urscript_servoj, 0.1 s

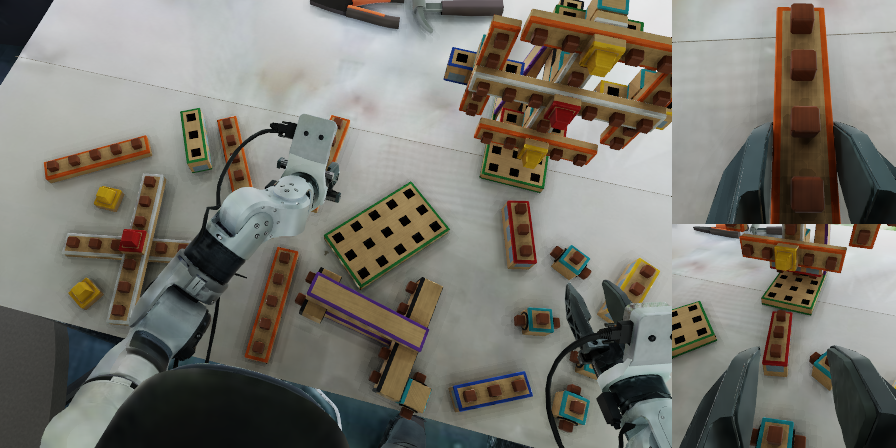R joints -33 -107 83 -15 96 -44 11, 296 -278 142, 90 29 -32, 30 -95 -1, 39. L joints -56 17 -22 22 -56 50 37, 437 72 39, 76 -6 -65, -8 -100 0, 31. Camera 90 -33 687, 37 9 -92, 24 -97 0
servoj([-0.5783, -1.8719, 1.4449, -0.2650, 1.6684, -0.7616, 0.2001]) # right
rq_move(134) # right
servoj([-0.9778, 0.3004, -0.3915, 0.3854, -0.9690, 0.8724, 0.6539]) # left
rq_move(159) # left

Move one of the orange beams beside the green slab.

servoj([-1.0340, 0.3566, -0.4980, 0.4346, -0.9347, 0.8782, 0.4034]) # left
rq_move(255) # left
